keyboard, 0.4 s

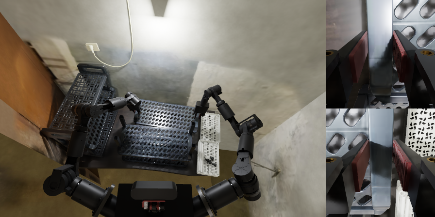R 326 1269 699, 0 100 4, 99 0 -16, 28. L -193 1278 744, 3 98 21, 99 0 -16, 28. Camera 1461, 2 85 52, 100 -3 0

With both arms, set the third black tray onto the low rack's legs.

R> a3 r23 x28 L> a4 r23 s2 x5
